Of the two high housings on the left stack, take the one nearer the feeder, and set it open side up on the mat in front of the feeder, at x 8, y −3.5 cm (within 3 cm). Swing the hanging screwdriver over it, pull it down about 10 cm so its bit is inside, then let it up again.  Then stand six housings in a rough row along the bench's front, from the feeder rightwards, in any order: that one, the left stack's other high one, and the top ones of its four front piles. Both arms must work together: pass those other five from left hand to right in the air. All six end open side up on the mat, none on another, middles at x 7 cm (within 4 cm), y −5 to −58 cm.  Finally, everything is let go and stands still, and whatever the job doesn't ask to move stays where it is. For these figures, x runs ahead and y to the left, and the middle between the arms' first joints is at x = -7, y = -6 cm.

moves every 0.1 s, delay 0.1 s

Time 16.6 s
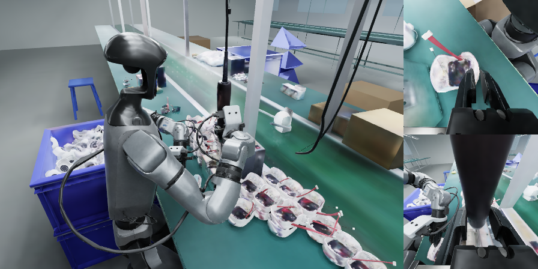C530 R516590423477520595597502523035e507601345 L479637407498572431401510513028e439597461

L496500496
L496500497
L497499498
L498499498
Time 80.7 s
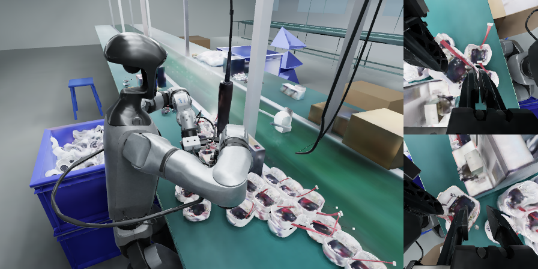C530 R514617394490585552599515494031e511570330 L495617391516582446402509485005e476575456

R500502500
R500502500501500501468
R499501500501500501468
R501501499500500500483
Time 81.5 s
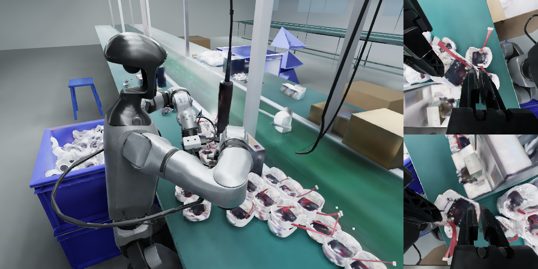C530 R515617395491584553599514494009e512570330 L496616389517581444402510485004e476575455

R499501497 L498504504
R499501498 L499504505
R499500498 L499504505
L499504505
R499500498 L499504505
L499504505
L499504505
L499504505502500501528
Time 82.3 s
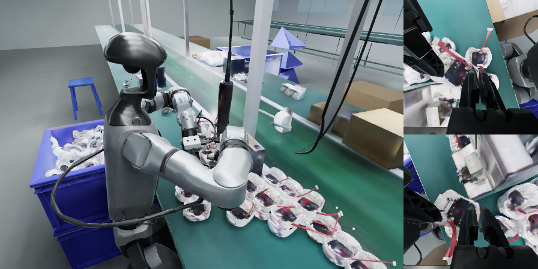C530 R514617395490584553599515494009e511570330 L496616389517581444402510485004e476575455

L498504505502500501528
R500500500500500500494 L499503503502499501520
R499499503501500500494
R500499503501500500495 L498500498
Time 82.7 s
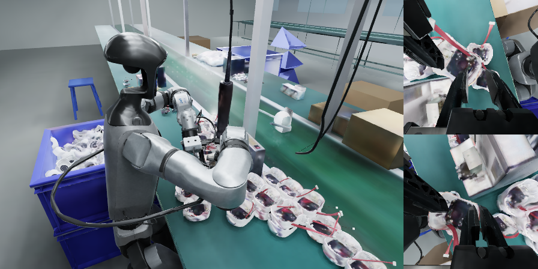C530 R514618394490585551599515494006e511570330 L496617391517583447402510484032e476575455

R500499503 L498499498
R499499503 L499499498
R500499502 L499494500
L499490502
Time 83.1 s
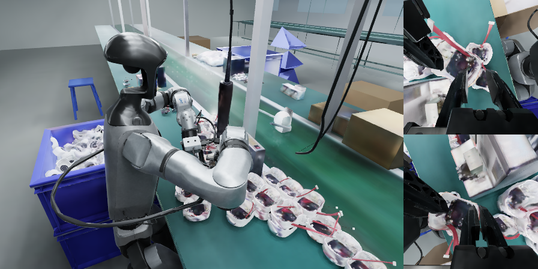C530 R514618394490585552599515494006e511570330 L495617391516583447402509484032e476574455

L500485503
L500483504
L499482504
L499482505
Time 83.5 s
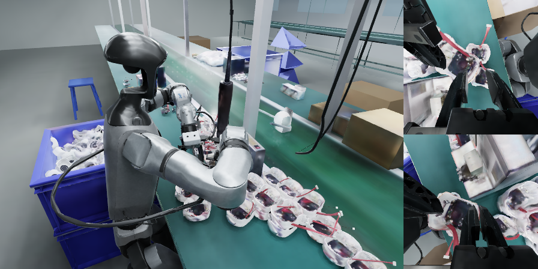C530 R514617395490585552599515494006e511570330 L495612393516583447402509484032e475571456

L499483504
R500501496500498500495 L498489508
R499502493500496499495 L498494512500498500500
R500503490501495499495 L498497515500497500500
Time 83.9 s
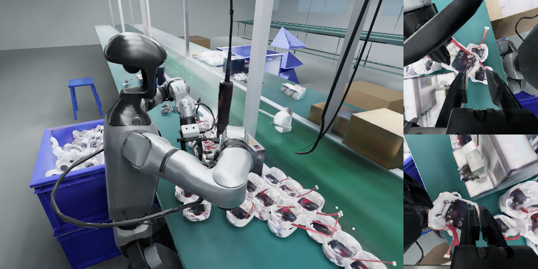C530 R514618393489585552599516495006e511570329 L493608396515583447402507483032e472568458

R499502491501495499495 L499498516501497500500
R500501491502495499495 L498498516501497500500
R500501491502494499495 L499498516501497500500
R500501494501496499495 L499498510
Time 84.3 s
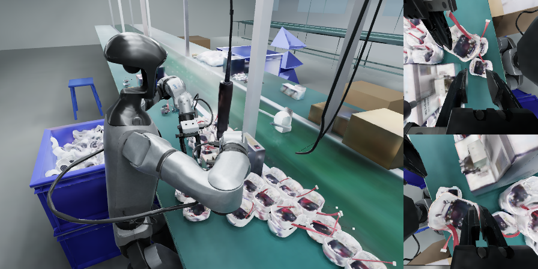C530 R514619390486584552599516501006e509569326 L492608402516584449402505479032e466568461

R500501493501495499495 L500498510500499500500
R499503489501494500495 L499498512500498500500
R499504486501493499495 L500499516501497500500
R499504486501492499495 L499498515501498500500
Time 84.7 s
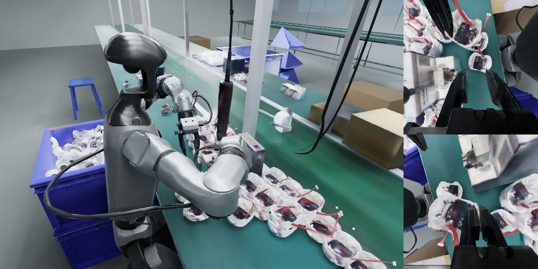C530 R514619387483583553599515508006e506568323 L491608406515585450403504477032e461567463

R498503486501492499495 L499498515501498500500
R499504486502492500495 L499498516501497500500
R499503490501494500495 L500499511
R499503491501494500495 L500499511501498499500
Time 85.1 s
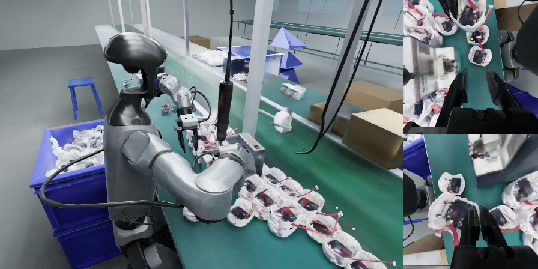C530 R513620383478582553597515517006e503567321 L490608412515586451404502473032e455567465

R499503489501494499495 L499499512501498499500
R500504485501494499495 L499499516501497500500
R499504485501493500495 L499499516
R499504486501493500495 L499498516501498500500
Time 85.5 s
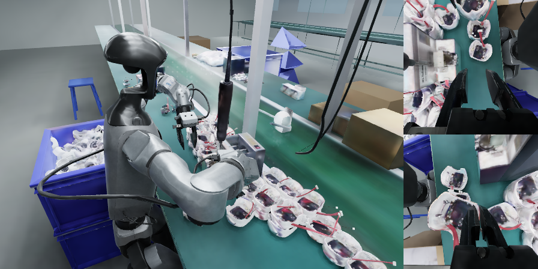C530 R513621379475581552596514525006e501566319 L489608416515587453404501471032e450566466

R499504485501493500495 L499499517501497500500
R499503488500494499495 L500499513
R499504489501494499495 L500500513501497501500
R499505488501493500495 L500500514501497501500
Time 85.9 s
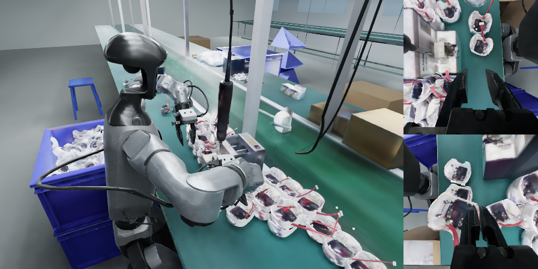C530 R512621375471581551594513533006e499565318 L488607421515587454405500469032e444565466

R499506485501492500495 L500500518501495501500
R499505485501492500495 L500500519501496501500
R498505485500492500495 L500500518501496501500
R498504489500494500495 L501500513501497501500
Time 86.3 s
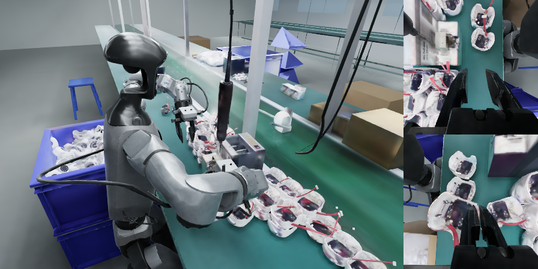C530 R512623371466580550590512542006e498565317 L487607427515588455407498464032e441564465

R499508489500496500495 L501500514502497501500
R498512489500497501495 L501500516502497501500
R498515488 L501500519502496501500
R498515489500497500495 L500501519501495502500
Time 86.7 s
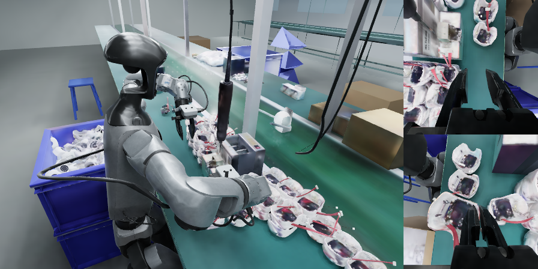C530 R512626368464580549588512546006e498567317 L487607431515589457408497461032e438564465

R498515488 L500501519502495502500
R499516492 L501501519502495502500
R499517495e500515499 L503501519502496501500
R499518497e500517499 L503501520502495501500
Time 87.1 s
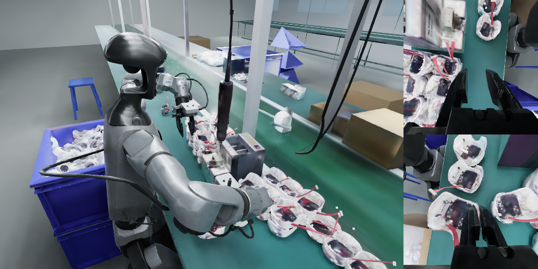C530 R511633365462579548587512548006e498571317 L487608438514590460410495456032e437564465

R501517498 L503501520502495502500
R504513498 L503501519502495502500
R501512497 L503502519502496502500
R499508496 L503502518502496501500
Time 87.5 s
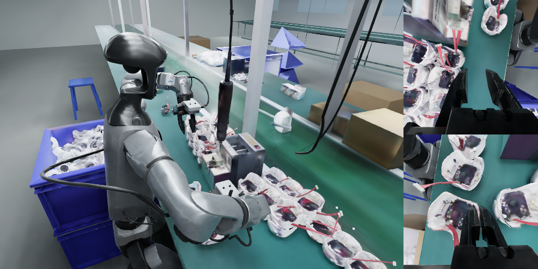C530 R512637365464580548587511548006e498574317 L488608443513591462412493452032e437564465

R497505497 L505502517502496501500
R497502497499500501527 L505502517502496502500
R497501498499500501527 L506502517502496502500
R497501498499500501519 L505502518502495502500
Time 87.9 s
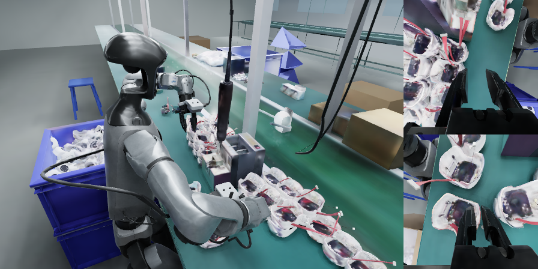C530 R512637365464580548587511548029e499575317 L489609448512592463415491449032e438565465

R497501498 L505501518502495501500
R498495498 L506501518502495501500
R500489497 L506502517503496502500
R500489498 L505501512502497501500
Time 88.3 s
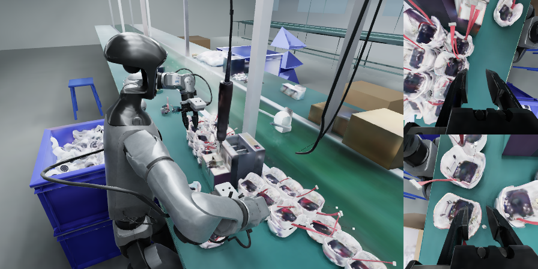C530 R512636364463580547587512548031e498574317 L491610453511593465418489444032e440565466

R501487501 L504500510502498500500
R502486501 L503499508502498500500
R502484501 L504500508
R502485501 L504500507501498500500
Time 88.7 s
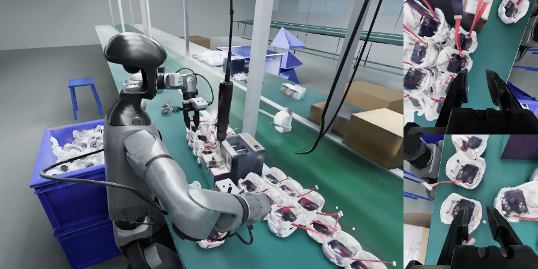C530 R512632364463580547587512548031e498571316 L492610456510594467419489443032e441566466

R501486501 L504499507
R501488501 L503499506501498500500
R501490503501501500500 L503499505
R502491506500503500500 L503499504
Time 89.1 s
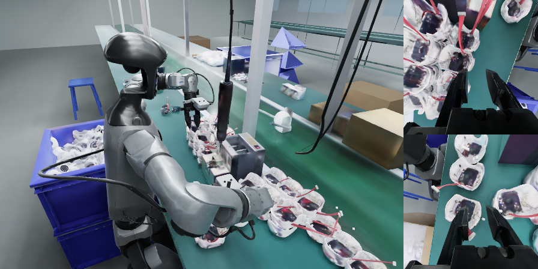C530 R512629364463580547587512548031e497568316 L492611457510594467420488442032e442567466

R502492506500503500500 L503498504
R502493506499504500500 L503498504
R502494506500503500500 L502498504502499499500
R502494505500503500500 L502499503
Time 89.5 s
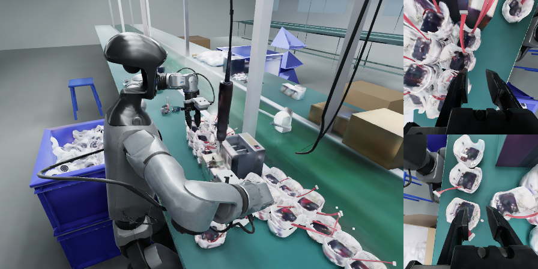C530 R512627365464581547588513545031e497567316 L492611458510594467420488441032e443567466

R502495505500503500500 L502499503
R502495505500503499500 L503499503
R502494505499503499500 L503498503
R502494505 L503498503
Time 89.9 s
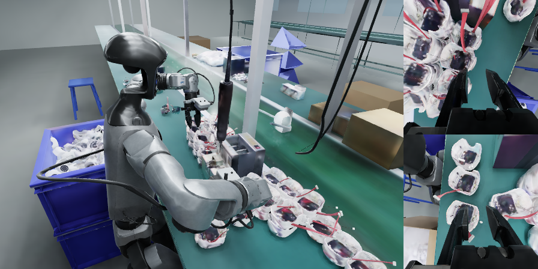C530 R512626367465581547590514542031e497567316 L493611458510594468421488440032e443567466

R502494505500503500500 L502498503
R502495504 L502498503e500494499
R502495505500503500500 L502498503501499499500e500494499
R503494505 L501500503
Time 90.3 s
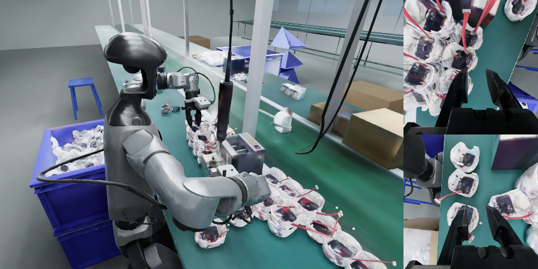C530 R512624368466581548591514540031e497566316 L494610459511595469420490441032e443566466

R502494505499503499500 L499503502
R502496503 L502499502
R501497502 L503498501
R502498502 L502498501
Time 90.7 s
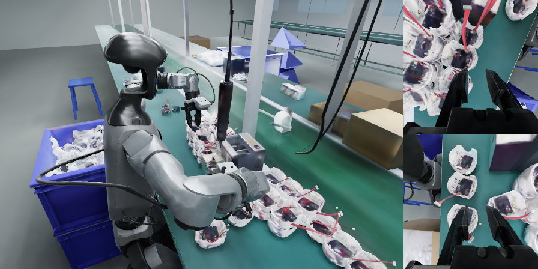C530 R513624369468582547592514538031e497565316 L493611460510595469421488439032e443566466

R502498502 L502498500
R502498501
R502498502
R501498501
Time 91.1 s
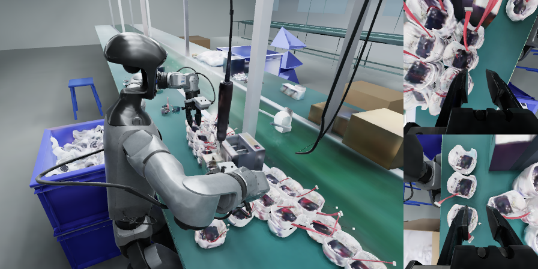C530 R513623369468582548592514537031e497565316 L493611460511595469421489440032e443565466

hold
hold
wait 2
R500497504500502500500 L501504497
R500494507500503500500 L503509494499501499500
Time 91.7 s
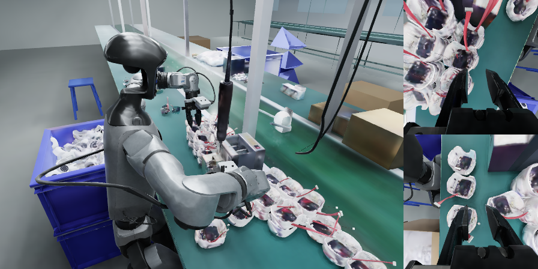C530 R513623369469582548592514537031e497565317 L494611460511595469421490439032e444566466

R501491510499505501500 L503513491498502500500
R501490510498506501500 L503514489498503500500
R500493508498505501500 L503510491499503500500
R499494508498505501500 L502511492499502499500
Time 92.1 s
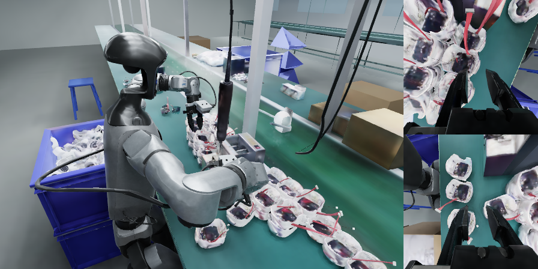C530 R514619373472582549594514531031e498564317 L495615457512594468420489440032e445567466

R500493509499505501500 L502513492498502499500
R500494508499504501500 L501511492
R500494507499504501500 L501511493
R500494507498504500500 L500513494
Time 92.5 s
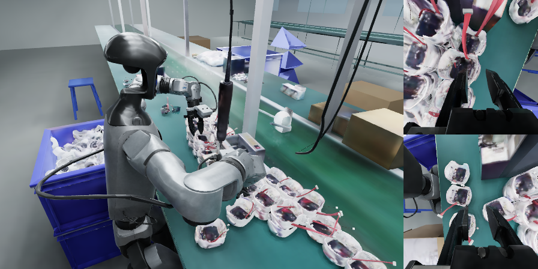C530 R514617376474583549595515526031e499564318 L496619455512593466420490441032e445568466

R500493508498505500500 L499513495
R500493508498505501500 L499510496
R500493507498505501500 L499506497
R500493507498505501500 L499503497
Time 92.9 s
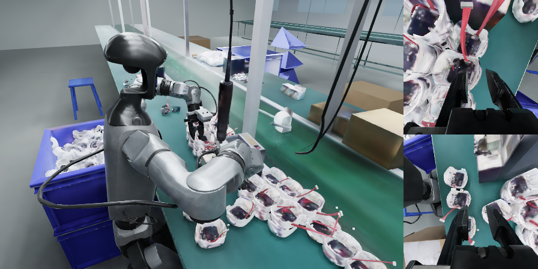C530 R514614379476584549597515520031e501564319 L496622455512593466420489441032e446569466

R500493507498505501500 L499502497500501501468
R500492508498505501500 L499501497500501501468
R501492508498505500500 L499501498500501501482
R501493508497505500500
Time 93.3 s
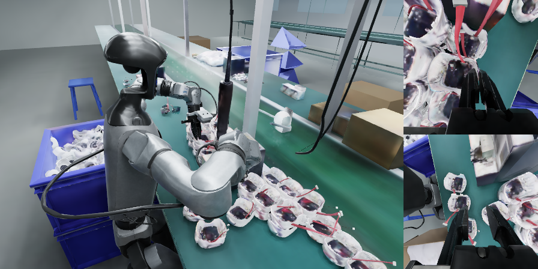C530 R514611382479585549598516515031e503565321 L496622454512593466419489442005e446569466

R501493507497505501500
R501493507498506501500
R502494505498506501500 L500494499
R501496504499504500500 L501488499
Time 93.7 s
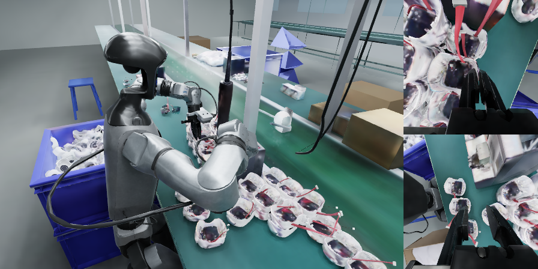C530 R514608384481586548598516509031e506565324 L496622454511593466419489442005e446569466

R501496504499503500500 L502484499
R501496504499503500500 L503483500
R501497504 L502488501
R502498502 L500489498
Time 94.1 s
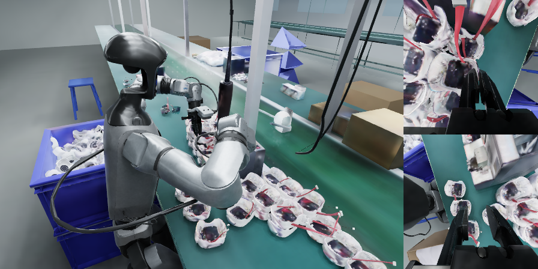C530 R514607385483587547598516506031e507565325 L496617453511593466419488442005e446568466

R502498503 L499487496500501499496
R502497504500502500500 L498484494
R502497504 L497483493499501498496
R502496503499502500500 L497483493
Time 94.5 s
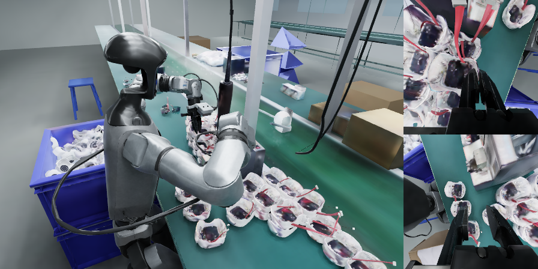C530 R514607386483587547598517505031e508565327 L496613452511593466419489443005e446566466

R502496503499502500500 L497483492
R501498503 L498488494
R501498502e500493501 L495493492498504497496
R502498503500502500500e499492501 L493496489496507494496
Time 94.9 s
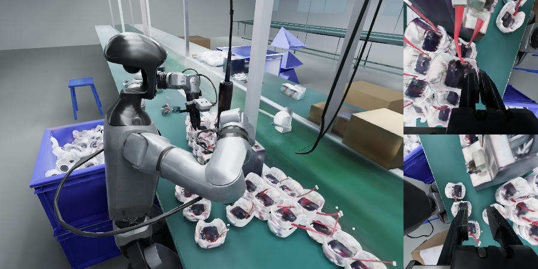C530 R514605387484587546599516503031e509564328 L494609449512593465417489445005e444565466

R501499503 L492497486495510492496
R500501502 L494497486495509493496
R501500502 L494498485496509494496
R501500502 L493499485496508495496
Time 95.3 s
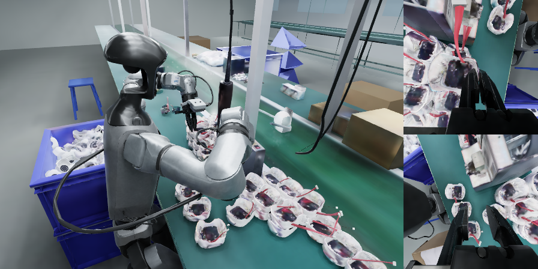C530 R515605387485587546599517501031e509562328 L491608445515590459412493454005e439564465

R501500502 L492499484496508495496
L492499485496507494496
L491500484496507494496
Re498494499 L494500489496505496496
